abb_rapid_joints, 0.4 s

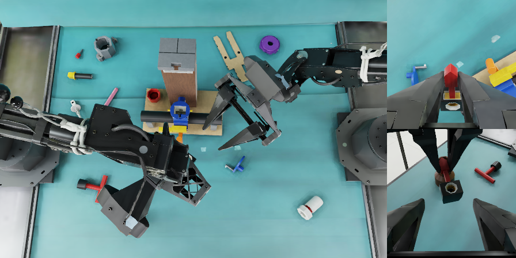R joints -20 -5 36 -90 -52 65, -21 -34 231, -57 77 -30, 81 59 -1, 45. L joints -12 13 -11 0 86 118, -90 47 198, -1 -1 -100, 65 76 -1, 11. Camera -158 -3 784, 26 2 -96, 0 -100 -2
T_ROB_R: MoveAbsJ [-20.2,-4.9,35.6,-89.5,-51.8,65.3], vmax, fine, tool0;
T_ROB_R: g_MoveTo 44.9;
T_ROB_L: MoveAbsJ [-11.8,13.2,-10.9,-0.3,85.9,117.7], vmax, fine, tool0;
T_ROB_L: g_MoveTo 11.1;

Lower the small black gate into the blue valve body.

T_ROB_R: MoveAbsJ [-12.4,-26.6,58.0,-46.0,-35.9,43.7], vmax, fine, tool0;
T_ROB_R: g_MoveTo 60.3;
T_ROB_L: MoveAbsJ [-7.6,11.4,-5.9,8.5,82.6,101.6], vmax, fine, tool0;
T_ROB_L: g_MoveTo 0.0;
